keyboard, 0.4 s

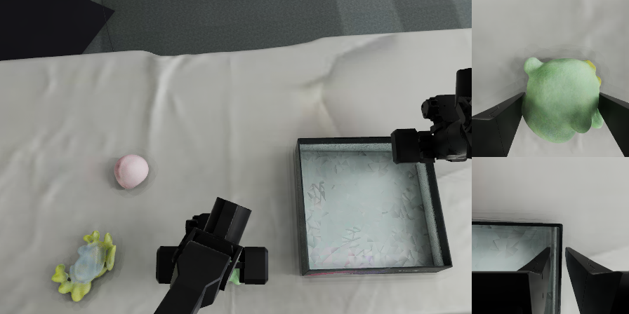R 375 875 363, -1 98 22, 100 0 5, 15. L -39 903 152, 0 98 20, 100 0 -1, 74. Camera 944, 0 93 37, 100 0 0

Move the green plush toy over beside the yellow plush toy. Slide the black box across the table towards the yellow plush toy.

R> r1 x15 L> d1 x10
